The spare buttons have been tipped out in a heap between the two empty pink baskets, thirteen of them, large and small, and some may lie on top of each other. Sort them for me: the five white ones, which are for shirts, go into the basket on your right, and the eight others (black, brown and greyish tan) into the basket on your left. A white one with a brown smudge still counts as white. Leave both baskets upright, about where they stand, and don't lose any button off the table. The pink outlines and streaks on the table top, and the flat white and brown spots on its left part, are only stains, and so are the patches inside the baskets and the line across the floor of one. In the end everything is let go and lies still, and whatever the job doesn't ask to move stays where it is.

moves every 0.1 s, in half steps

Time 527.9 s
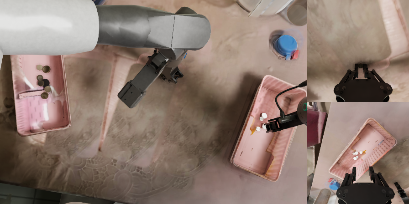C577 R583685277500600500404500473033e630598217 L524712311500600500428500570013e455608296

L498460502500500502505
L498438504
L503424508e478470502
L501422508e476472500
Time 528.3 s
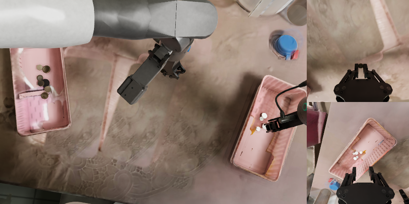C577 R583685277500600500404500473033e630598217 L523700310498600500428499570013e454603296

L504444504
L503464506
L500484504
L500492504
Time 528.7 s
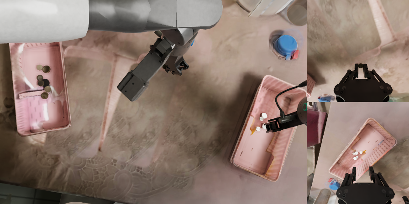C577 R583685277500600500404500473033e630598217 L524694311499600500428499570013e453599296

L500496502
L500496504
L500496504
L500496504
hold
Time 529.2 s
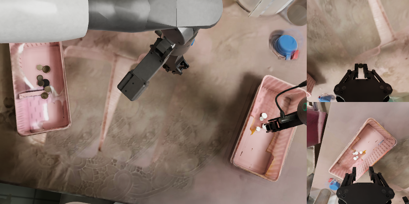C577 R583685277500600500404500473033e630598217 L524694311499600500428499570013e452599296

hold
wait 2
L477496494
L455490490
L429486486
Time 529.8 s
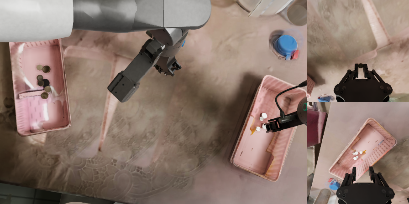C577 R583685277500600500404500473033e630598217 L518693309499600500429500570013e445598295

L412486480
L393492475
L383496472
L377498469
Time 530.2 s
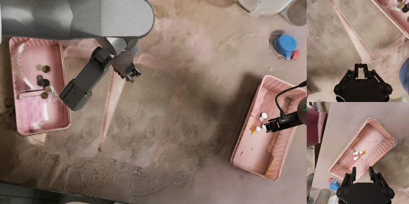C577 R583685277500600500404500473033e630598217 L495691305499600501429499570013e424596291

L377500467
L378500465
L380500464
L393500469
